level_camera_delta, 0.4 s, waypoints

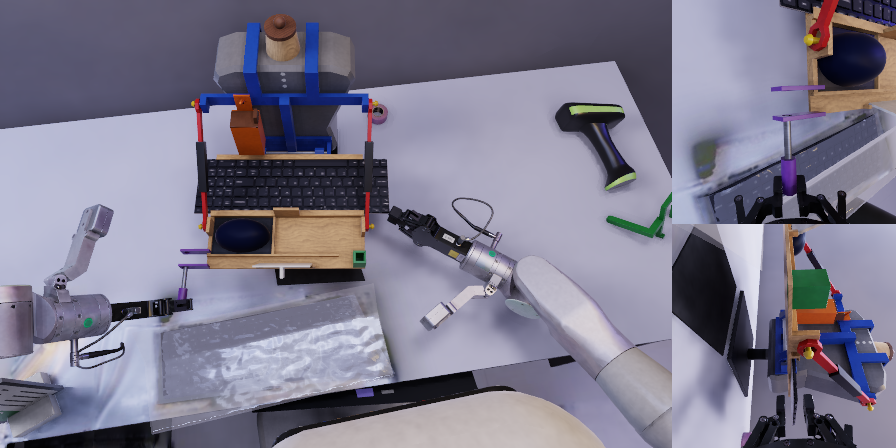R 108 750 331, -86 -1 51, 0 -100 -2, 18. L -257 744 170, 49 83 27, 86 -51 -2, 14. Camera 848, 0 92 39, 100 0 0

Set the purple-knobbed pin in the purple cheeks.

R500500500500500500501 L500499511500500500486
